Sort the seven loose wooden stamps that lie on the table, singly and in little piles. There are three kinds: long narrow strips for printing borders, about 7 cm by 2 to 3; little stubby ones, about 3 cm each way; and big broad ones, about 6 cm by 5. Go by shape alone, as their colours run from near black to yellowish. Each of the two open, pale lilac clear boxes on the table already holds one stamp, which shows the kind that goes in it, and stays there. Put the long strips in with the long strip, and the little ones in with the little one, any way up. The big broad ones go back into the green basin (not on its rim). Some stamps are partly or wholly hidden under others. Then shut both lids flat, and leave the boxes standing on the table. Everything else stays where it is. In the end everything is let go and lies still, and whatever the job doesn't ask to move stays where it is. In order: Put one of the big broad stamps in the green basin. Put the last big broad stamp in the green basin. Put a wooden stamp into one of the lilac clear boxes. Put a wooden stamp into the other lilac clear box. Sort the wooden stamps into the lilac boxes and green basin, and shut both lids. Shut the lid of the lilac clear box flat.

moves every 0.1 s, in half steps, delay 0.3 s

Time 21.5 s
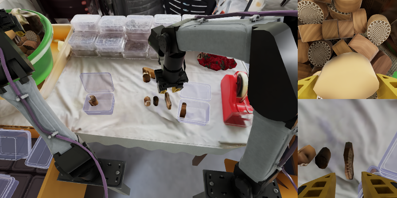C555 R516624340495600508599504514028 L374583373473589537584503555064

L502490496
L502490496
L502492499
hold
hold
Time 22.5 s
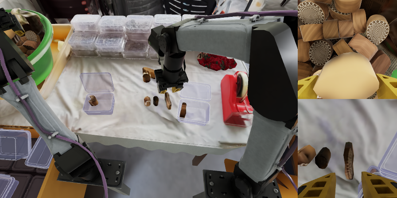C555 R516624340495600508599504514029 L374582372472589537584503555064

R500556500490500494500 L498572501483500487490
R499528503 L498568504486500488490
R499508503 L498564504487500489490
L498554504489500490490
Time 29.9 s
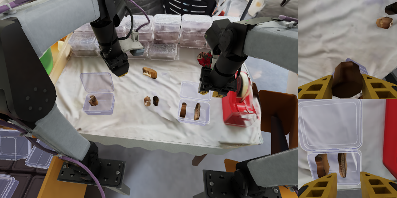C555 R552612330497599516596507473029 L470603345503599511546508412030

R596424478487486494518 L467568484513552506490
R580442482485486495510 L479552496514540503490
R553464480485486498507 L490524511514526501490
R534474482487488498500 L497508511512516500490
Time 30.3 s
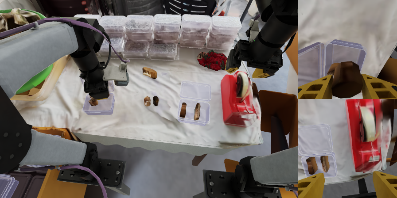C555 R573592332502598519595504470060 L458614331501600509514509401030

R515488482489490502500 L501498509509510499490
R502496485492492502500 L499498503506506499490
R496502486492494502500 L500500500
R494504490493496504500
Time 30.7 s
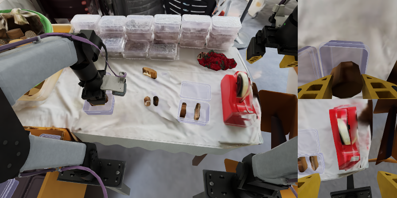C555 R584585332504598517596500473068 L456619331501599513501513401030

R495504491495498503500 L500502496
R494502494 L501502497
R495502496
R496502498
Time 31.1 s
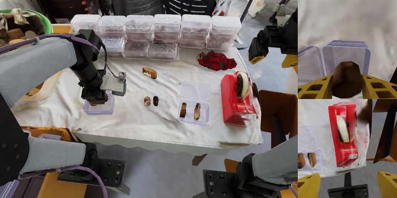C555 R584585331504599515597500476068 L456619332501599515499515401030

hold
hold
hold
L497508502496500500490
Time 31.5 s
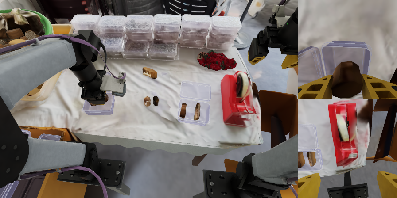C555 R584585330504599514597500476068 L456619331501599515499515401030

L494516506492500502490
L496516505492500502490
L499512505494500501490
L499504505
L499502505
L500502504
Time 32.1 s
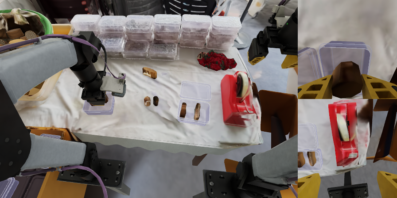C555 R584585330504599514597500476068 L455621331501599513499513401030

L499502503
L499516503492500502490
L499532503488500503490
L499546503483500503490
L500550504482500501490
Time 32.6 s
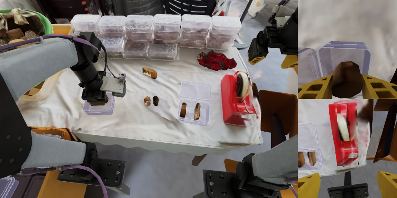C555 R584585330503599514597500476068 L455621332501599512499512401030

L499544503485500502490
L500538500488502503490
L500520500494500501490
L499510498
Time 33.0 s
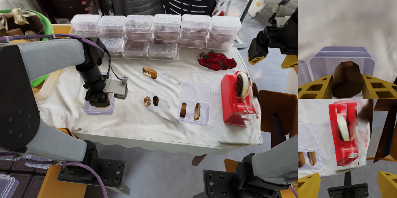C555 R584585330503599514597500476068 L455628332500600503499503400030

L498506497498500501514
L500504496497500502508
L499486494503500501507
L499466494510500501500
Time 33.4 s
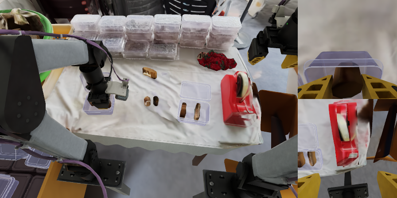C555 R584585330503599514597500476068 L455631333500600500499500400030

L510442494516500500500
L520422495520500498500
L570430500514500496500
L615442509506498494500
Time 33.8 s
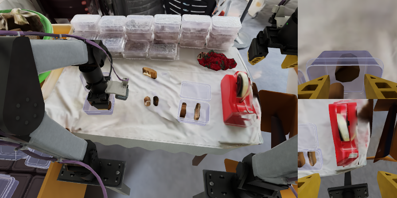C555 R584585330503599514597500476068 L455630333500600502499502400038

L650464513499496494513
L654480513494488494513
L635502512492484495517
L617512512495482496510
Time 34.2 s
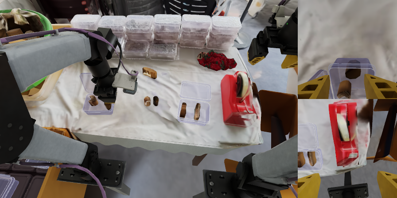C555 R584585330503599514597500476068 L468619335504599511493511401040

L578522509498484497510
L551526511502486496505
L527516510502488496500
L515506510504492495500
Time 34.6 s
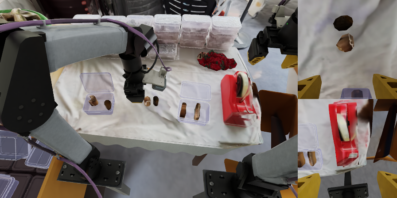C555 R584585330503599514597500476068 L490621336505600507493507400060

L509504504502494499500
L505502501
L504504500
L504504500
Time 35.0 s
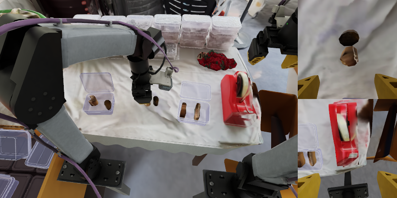C555 R584585330503599514597500476068 L494623337506600507498508400064

L504502500
hold
hold
hold
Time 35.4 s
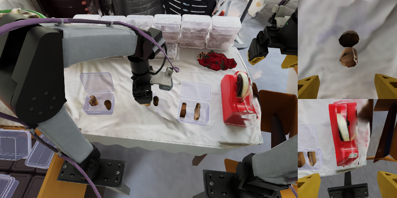C555 R584585330503599514597500476068 L495623337506600507499507400064

hold
L501520502498500504500
L504542502492500507500
L503564501487500510500
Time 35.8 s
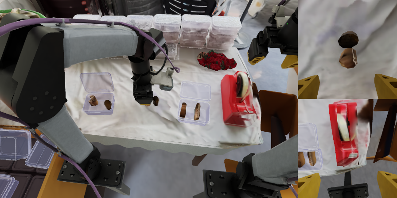C555 R584585330503599514597500476068 L495624337506600507500507400064

L501574502484500512500
L498550501491500508500
L498522501
hold
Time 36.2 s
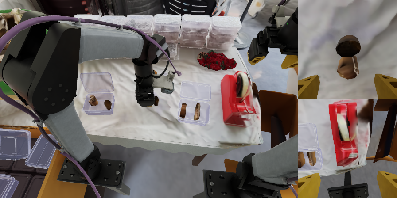C555 R584585330503599514597500476068 L496631337502600502500502400064

L498496501
L497496499500500500490
L497496499500500500490
L497496499500500500494
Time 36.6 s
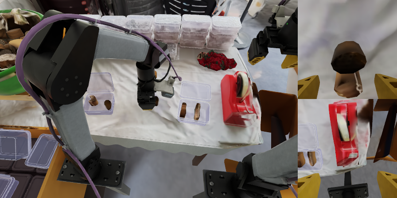C555 R584585330503599514597500476068 L496636338500600499500499400064

L497496499
L497496499
L497496499
L499496498500502500460
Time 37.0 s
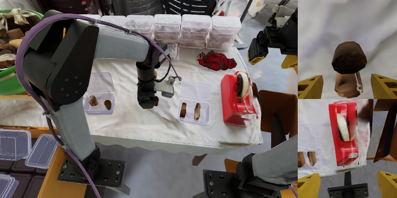C555 R584585330503599514597500476068 L496636338500600499500499400055

L499496498500502500460
L499496498500502500464
L499498498500500500471
L499472498505500497471
L499446498512500493471
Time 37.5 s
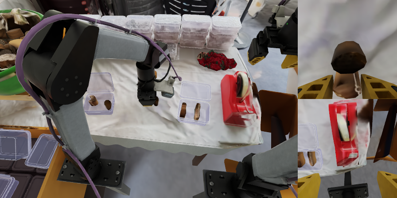C555 R584585330503599514597500476068 L496636337499600499500499400029

L465422495513500495490
L430414493512500497490
L379428484509500504490
L344448477505502509490
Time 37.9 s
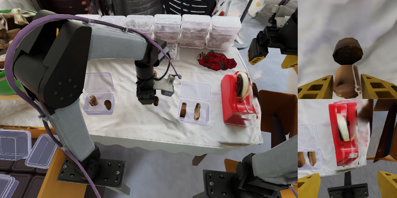C555 R584585330503599514597500476068 L496631337502600502499502400029

L329468471504504511490
L332478472506510510490
L356500477505512509490
L379514481505516509490
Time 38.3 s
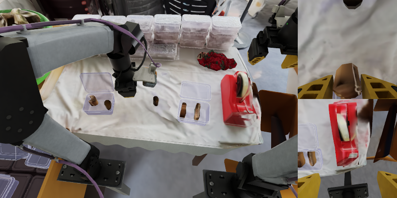C555 R584585330503599514597500476068 L477617337503599511504511401029

L418528488501518506490
L444530496502518503490
L474522506504516500490
L492512510506512499490
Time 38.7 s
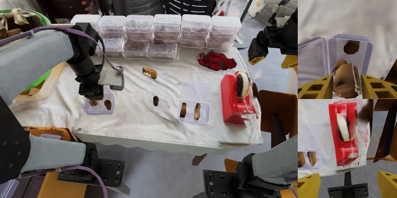C555 R584585330503599514597500476068 L452615332499599514506515401029

L504506511505508497490
L506504510504504495490
L507506508
L506506506
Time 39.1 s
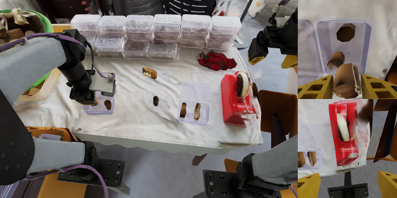C555 R584585330503599514597500476068 L446618331497599515500515401029

L505506504
L501506502
L501504502
hold
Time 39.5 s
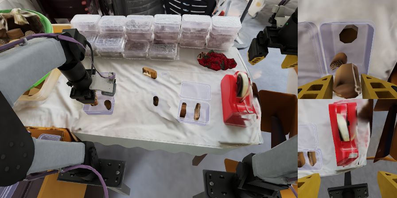C555 R584585330503599514597500476068 L447618332498599516499516401029

hold
hold
hold
hold
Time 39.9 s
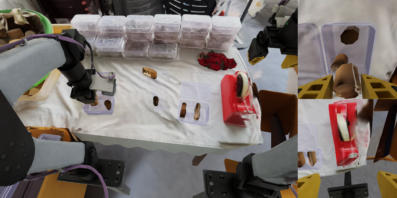C555 R584585330503599514597500476068 L447618332499599517499517401029

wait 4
L499520498491502501490
L501540497484502500490
L499558498477502500490
L501564502475502501490
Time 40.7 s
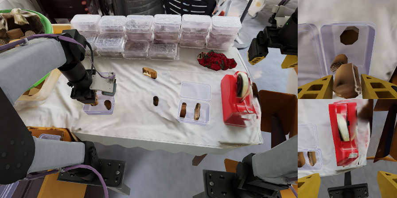C555 R584585330503599514597500476068 L447618332500599516499516401029

L500554504481502500490
L500544507487502501490
L499524505
L500510504
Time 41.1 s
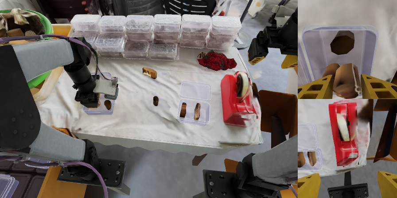C555 R584585330503599514597500476068 L447628332500600503499503400029

L499502503501502502514
L498500501499500503508
L499480498505500501507
L499462498513500502500
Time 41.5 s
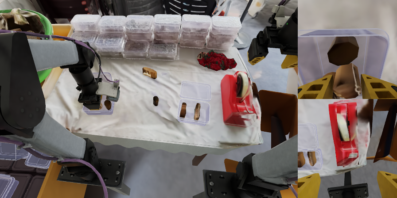C555 R584585330503599514597500476068 L447632333500600499499499400029

L511432498518500503500
L527408498522498501500
L577406501513494499500
L618412507507486496500
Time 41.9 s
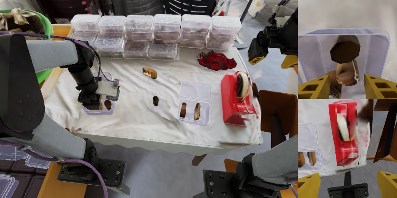C555 R584585330503599514597500476068 L447630333500600502499502400037

L651446508499480494512
L658476504493470492512
L656510505490466494517
L655522510493462492511
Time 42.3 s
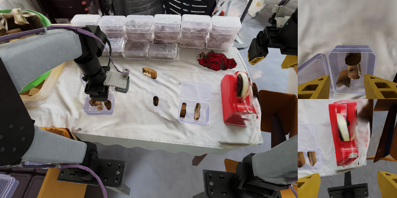C555 R584585330503599514597500476068 L462617335502599511495511401040

L639522518498462492511
L624518524504464491505
L593514526506468490500
L569514522507474491500
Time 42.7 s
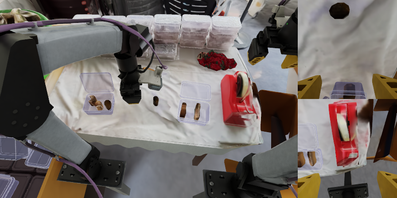C555 R584585330503599514597500476068 L488620334503600504502504400060

L542504519507480491500
L526496517506486494500
L519488517506492494500
L515488514506496494500
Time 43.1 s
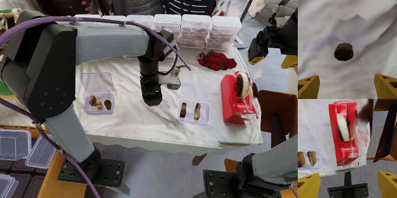C555 R584585330503599514597500476068 L501625335504600504514503401063

L514488512504498495500
L513490511505498497500
L511490510
L508496505
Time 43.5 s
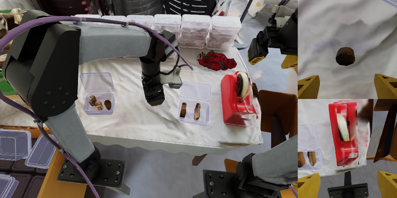C555 R584585330503599514597500476068 L502625336505600505518504402063

hold
hold
hold
hold
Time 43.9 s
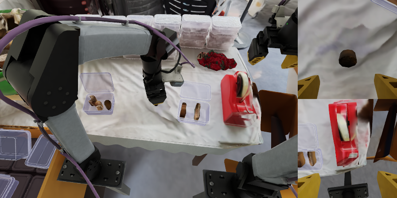C555 R584585330503599514597500476068 L503624337506600506519505402063

hold
L499520503496500505500
L499542503491500508500
L499566503487500513500
L498576501487500513500
L498550501491500508500
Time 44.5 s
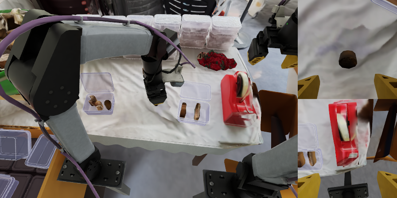C555 R584585330503599514597500476068 L504625337505600506519504402063

L498522501
L498500501
hold
L497496499500500500491
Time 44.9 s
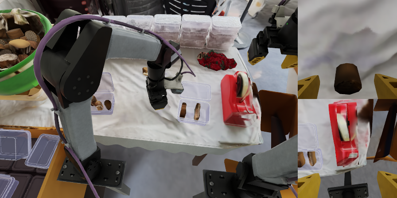C555 R584585330503599514597500476068 L504635337499600498519499402063

L497496499500500500491
L497496499500500500494
L497496499
L497496499
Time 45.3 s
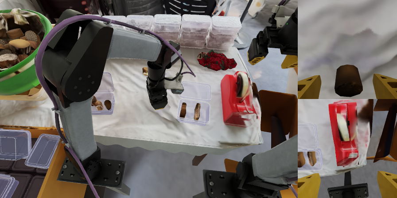C555 R584585330503599514597500476068 L504636337499600499519499402058

hold
R479500512500492500500 L499498498500500500460
R458502523500484500500 L499498498500500500460
R421512547500468500500 L499498498500500500464
R396516564502458499500 L499498498500500500472
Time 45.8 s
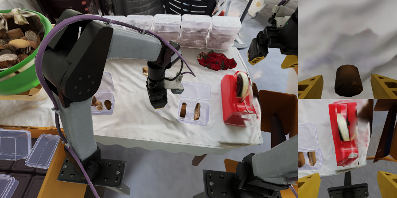C555 R584585330503599514597500476068 L504636337499600499519499402045

R383526577506452499500 L498472497505500497472
R381530585511452498500 L498446497509500492472
R382538587513452499493 L460424496510506494490
R382544591516452500493 L425416491510510497490
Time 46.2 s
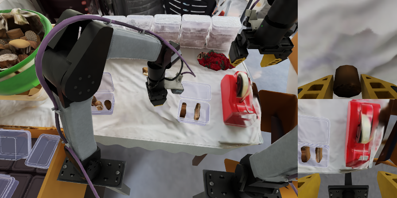C555 R570589335500600510600500495068 L504636337499600499519499402028

R380550592516452500494 L372432485508514505490
R381552594517450501500 L336452475504518511490
R378552596519450500500 L318468469502522515490
R378554596520448502500 L319474470504524514490
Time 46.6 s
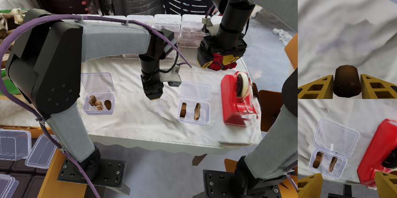C555 R550598345498600509598500521062 L499623338505600506517505402028

R375552595520448502500 L326486473503528512490
R374552594518446503500 L332496472503530512490
R375548591517448501500 L355514475500532512490
R376548588517448501500 L377526478501532509490
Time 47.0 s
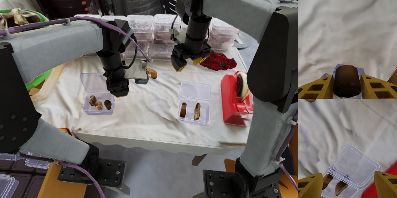C555 R531610357496599511589499545061 L470615335501599511515511402028

R391540574516452500500 L415534483500532507490
R405532564514458501500 L442534493502528503490
R430520546512466500500 L475522501503522501490
R448510533507474500500 L494514506503516498490
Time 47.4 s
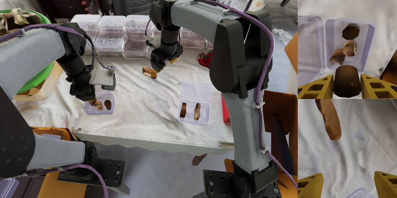C555 R512620370493599515574496567061 L445615331496599512510512401028

R471504515503482498500 L503510505503512498490
R486502504501490497500 L507510503502508496490
R493502497499494498500 L507510500
R493500500 L506510499
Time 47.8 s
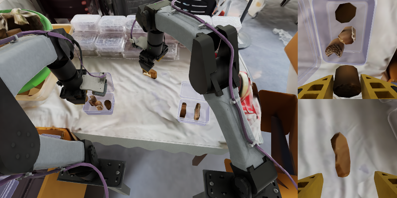C555 R501624378489598519563492577061 L439617331495599513500513401028

R492498502 L505508497
R490498503 L502506499
R492500502
R493504500
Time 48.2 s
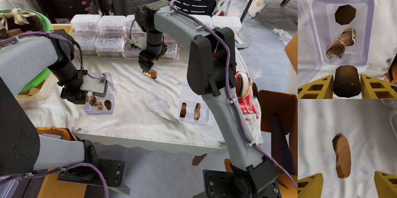C555 R501625377490598518561492579061 L440618331496599514498514401028

R497504499
hold
hold
hold
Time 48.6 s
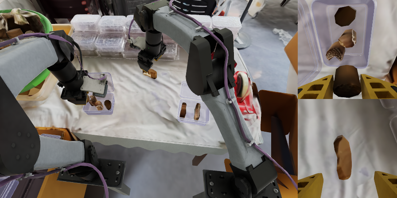C555 R500624378489598518560492579061 L440618331497599515498515401028

R494522501497500499500 L499508494495498499490
R488544503 L498516489490498499490
R488566503493500497500 L498516489490498499490
R488576503492500495500 L499514491490500499490
R494556501493500497500 L499512494493500500490
R495528503 L500510496493500500490
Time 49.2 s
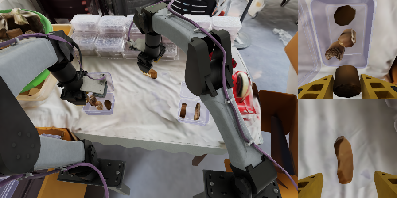C555 R499628378490598517560492580061 L439619331497599514498514401028

R495496508 L501508495493500500490
R494482510505502504500 L500508496
R496482509505502504490 L501520495490500499490
R497486507504502502490 L500530496487500498490
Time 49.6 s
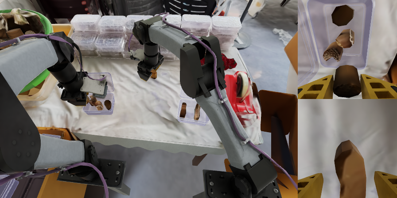C555 R499639377493599511559495581061 L439620331497599513498513401028

R499494503501502502460 L500542496483500499490
R499494503501502502460 L500548500483500499490
R498494501501502502465 L499540503487500498490
R498496501501502502473 L499530505490500499490
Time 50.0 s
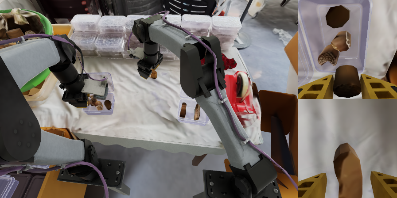C555 R498637378492599513559494580043 L440623330498600507499507400028

R500468500504502502473 L499516505
R502442499508504505473 L499508505
R520420474507530508490 L499502505503500501514
R538398450504554511490 L499500505503500501508
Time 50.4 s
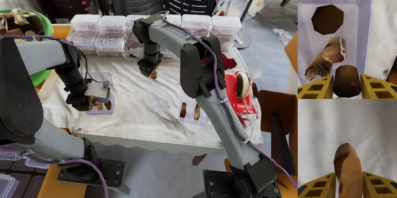C555 R498637378492599513560494580027 L440629329500600498499498400028

R559388419505572513490 L499482503508500502506
R567390413512578516490 L498462501516500504500
R578412405514580515490 L499416503522496506500
R582430402514578512490 L501378502524492505500
